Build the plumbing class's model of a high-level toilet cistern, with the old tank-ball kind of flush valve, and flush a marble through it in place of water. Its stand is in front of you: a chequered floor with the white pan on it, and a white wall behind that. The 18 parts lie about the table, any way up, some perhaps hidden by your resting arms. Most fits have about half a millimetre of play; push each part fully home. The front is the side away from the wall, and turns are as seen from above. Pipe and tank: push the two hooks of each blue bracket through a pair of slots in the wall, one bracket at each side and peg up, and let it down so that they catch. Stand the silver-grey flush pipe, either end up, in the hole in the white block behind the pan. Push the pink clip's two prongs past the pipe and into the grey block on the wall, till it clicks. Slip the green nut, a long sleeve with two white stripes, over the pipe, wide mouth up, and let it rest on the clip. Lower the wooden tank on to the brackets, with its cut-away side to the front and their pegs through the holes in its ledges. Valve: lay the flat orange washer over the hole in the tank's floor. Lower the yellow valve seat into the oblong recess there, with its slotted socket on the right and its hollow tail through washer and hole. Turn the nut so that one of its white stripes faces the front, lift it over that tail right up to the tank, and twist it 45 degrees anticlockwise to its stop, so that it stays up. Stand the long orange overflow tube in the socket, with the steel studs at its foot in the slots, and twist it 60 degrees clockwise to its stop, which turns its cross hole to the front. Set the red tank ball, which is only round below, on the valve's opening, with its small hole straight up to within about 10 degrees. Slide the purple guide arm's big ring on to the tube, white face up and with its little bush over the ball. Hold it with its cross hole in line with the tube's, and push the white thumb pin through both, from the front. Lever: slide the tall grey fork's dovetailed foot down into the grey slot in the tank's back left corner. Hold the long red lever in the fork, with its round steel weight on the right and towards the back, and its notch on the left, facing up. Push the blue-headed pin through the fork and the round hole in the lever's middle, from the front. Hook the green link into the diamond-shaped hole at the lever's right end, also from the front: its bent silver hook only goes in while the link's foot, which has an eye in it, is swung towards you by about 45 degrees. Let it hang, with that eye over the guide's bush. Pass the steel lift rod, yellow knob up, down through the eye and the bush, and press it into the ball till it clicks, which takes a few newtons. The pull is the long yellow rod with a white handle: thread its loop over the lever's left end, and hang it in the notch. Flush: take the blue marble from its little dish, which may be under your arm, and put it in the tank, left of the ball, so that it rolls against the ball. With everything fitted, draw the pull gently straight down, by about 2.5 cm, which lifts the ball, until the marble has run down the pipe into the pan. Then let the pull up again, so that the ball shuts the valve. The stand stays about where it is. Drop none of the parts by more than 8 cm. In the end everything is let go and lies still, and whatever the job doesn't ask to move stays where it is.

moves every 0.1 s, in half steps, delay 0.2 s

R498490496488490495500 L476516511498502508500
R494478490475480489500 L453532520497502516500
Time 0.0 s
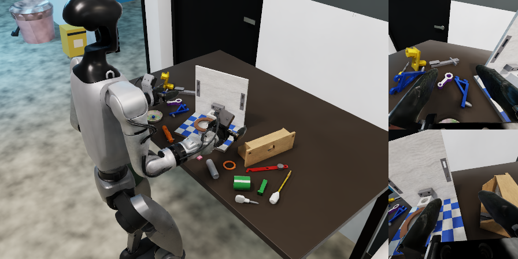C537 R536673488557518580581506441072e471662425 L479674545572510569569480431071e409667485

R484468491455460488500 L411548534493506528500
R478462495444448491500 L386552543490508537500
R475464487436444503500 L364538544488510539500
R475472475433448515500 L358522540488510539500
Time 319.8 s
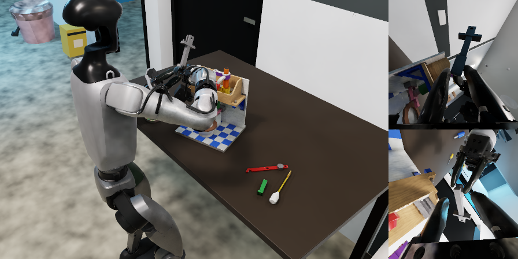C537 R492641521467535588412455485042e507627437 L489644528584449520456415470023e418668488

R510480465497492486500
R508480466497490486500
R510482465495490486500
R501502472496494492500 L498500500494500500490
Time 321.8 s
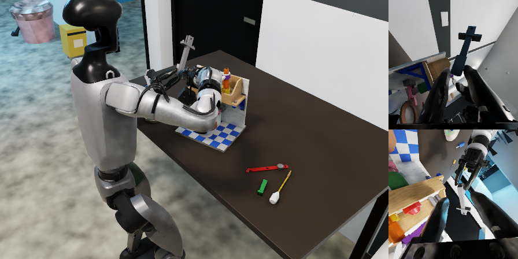C537 R496640511468541585413453490042e508622428 L489645528584451522456414475023e418668487

R496482504502498496500
R496486504
R500492502
R502496502
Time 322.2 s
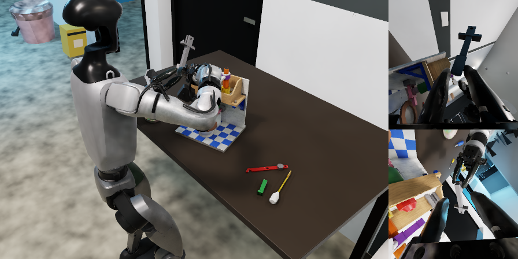C537 R495637511467541585412454488042e508621429 L489645528584451522456414475023e418668487

hold
hold
hold
hold
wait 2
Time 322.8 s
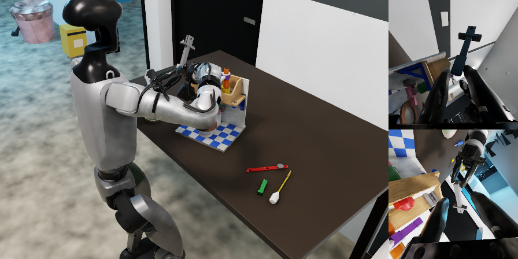C537 R495637512467541585412454488042e508621430 L489645528584451522456414475023e418668487

hold
R495506512
R489512527
R488518537
R492522536
R495520532
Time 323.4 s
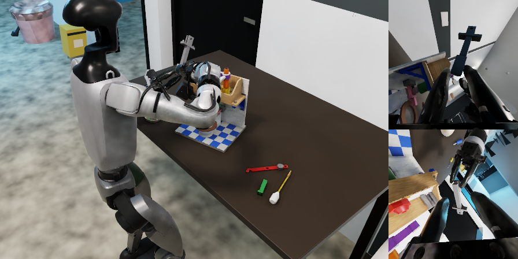C537 R493637515466540585412454487042e508622432 L489645528584451522456414475023e418668487

R495518526
R499514520
R499510514
R500506508
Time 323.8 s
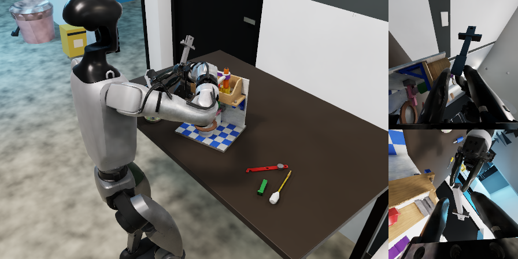C537 R492640520467541585412454488042e508624437 L489645528584451522456414475023e418668487

R500504502
hold
hold
hold
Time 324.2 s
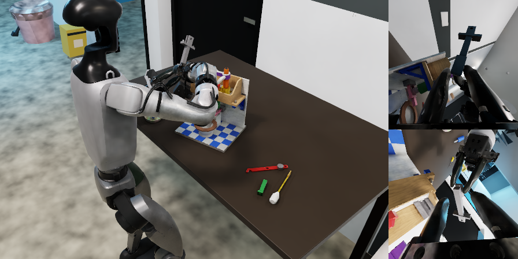C537 R491641521467541585412454488042e508624439 L489645528584451522456414475023e418668487

hold
R500502500500498498460
R500502500500498498460
R500500500500500500473
R500500500500500500493
hold
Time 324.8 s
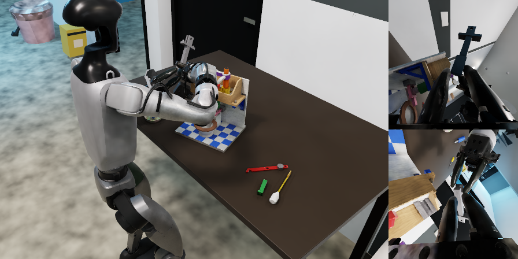C537 R491641521467541585412455488004e508624439 L489645528584451522456414475023e418668487

hold
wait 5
R500500500500500500540
R500500500500500500540
R500500500500500500531
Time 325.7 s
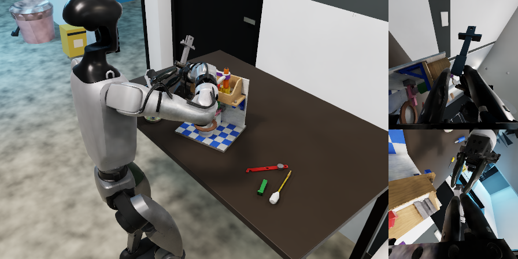C537 R491641521467541585412455488006e508624439 L489645528584451522456414475023e418668487

R500500500500500500511
hold
hold
hold
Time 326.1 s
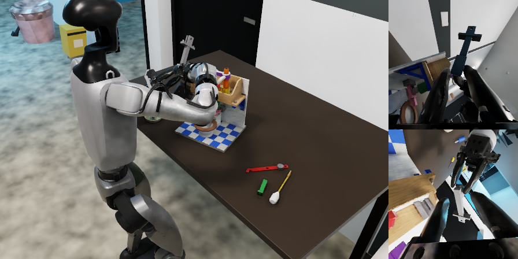C537 R491641521467541585412455488042e508624438 L489645528584451522456414475023e418668487

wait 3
R505494488
R511488473
R507488478
R505488480
R505490480
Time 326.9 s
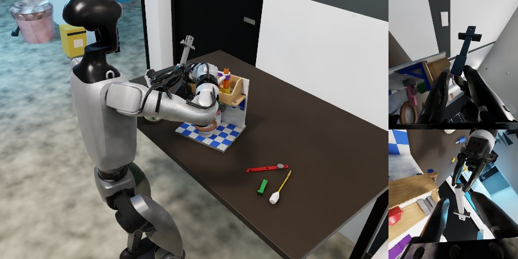C537 R493640519468542585411455488042e508623436 L489645528584451522456414475023e418668487

R509490476
R505492484
R503494488
R503494488
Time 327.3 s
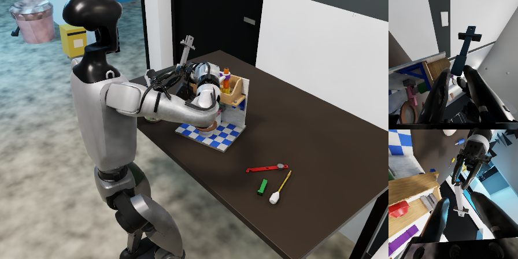C537 R494639515467541585411455488042e508622433 L489645528584451522456414475023e418668487

R507494484
R507492484
R507492484
R505496488
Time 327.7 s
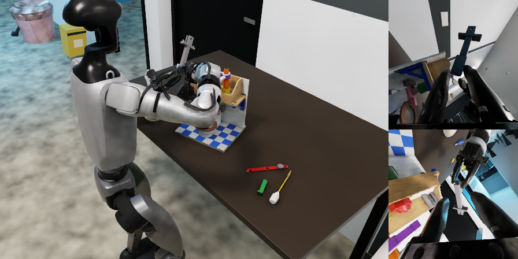C537 R495637513467541585411455488042e508621431 L489645528584451522456414475023e418668487

R504498494
hold
hold
hold
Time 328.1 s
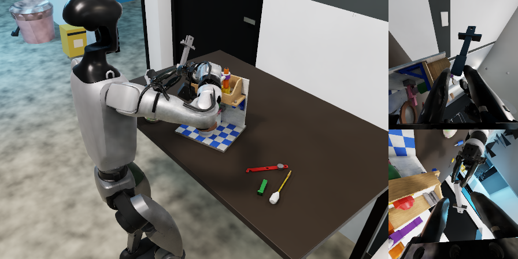C537 R495636512467541585412455487042e508621430 L489645528584451522456414475023e418668487

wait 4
R495508514
R489512529
R488518537
R490520537
R492518534
R493516530
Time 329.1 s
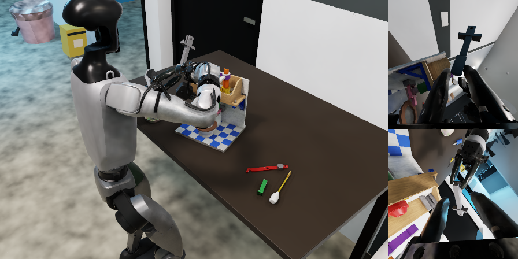C537 R493638516466541585412454487042e508623434 L489645528584451522456414475023e418668487

R495512522
R495508516
R496504510
R496502506
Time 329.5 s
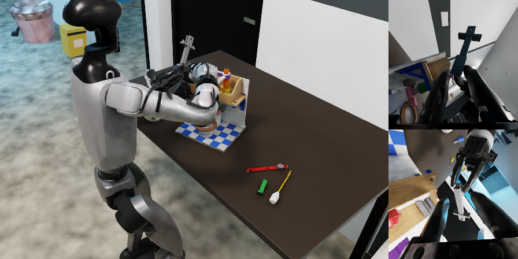C537 R492641520467541585412454488042e508624438 L489645528584451522456414475023e418668487

R498500504
R496500504
R496500504
R496500502
hold
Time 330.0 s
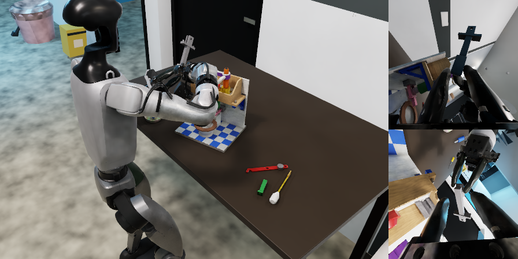C537 R492641521467541585412454488042e508624438 L489645528584451522456414475023e418668487

hold
R498500500500500498460
R500500500500500500460
R500500500500500500474
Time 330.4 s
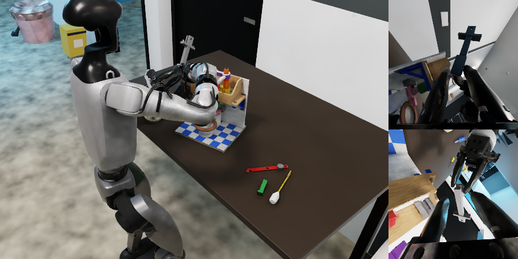C537 R492641521467541585412455488034e508624439 L489645528584451522456414475023e418668487

R500500500500500500493
hold
hold
hold
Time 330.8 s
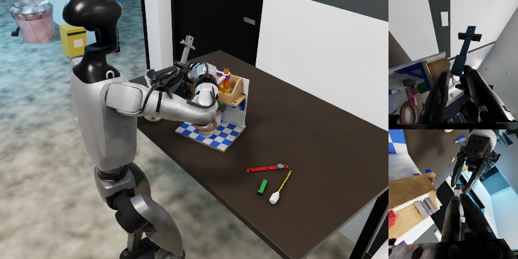C537 R492641521468541585411455488000e508624439 L489645528584451522456414475023e418668487

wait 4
R500500500500500500540
R500500500500500500540
R500500500500500500531
R500500500500500500512
hold
hold
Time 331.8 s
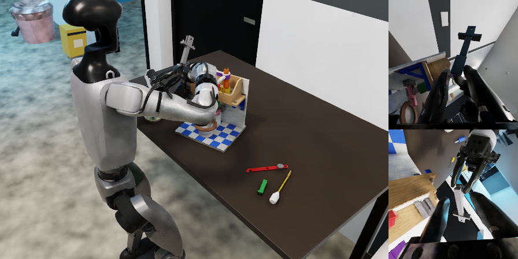C537 R492641521468541585411455488040e508624439 L489645528584451522456414475023e418668487

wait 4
R505494488
R509488474
R509484468
R507484470
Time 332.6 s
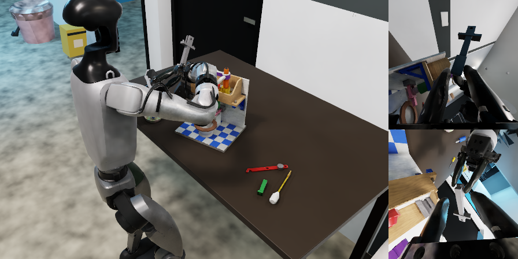C537 R493641520468542585411456489042e508624438 L489645528584451522456414475023e418668487

R505486476
R501492484
R501494486
R503494484
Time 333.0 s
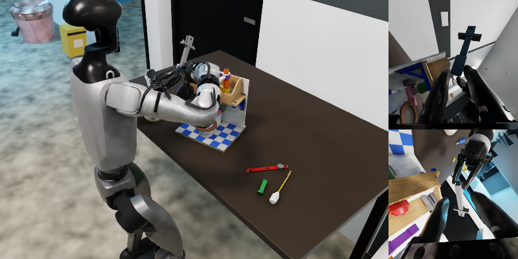C537 R494638516468542585411456488042e508622433 L489645528584451522456414475023e418668487

R505492482
R505492484
R505492484
R503496488
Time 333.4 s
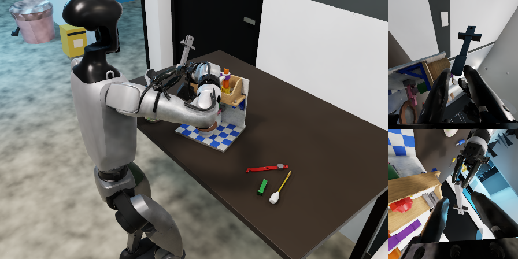C537 R495637513468542585411456488042e508621431 L489645528584451522456414475023e418668487

R500498492
R500498496
hold
hold
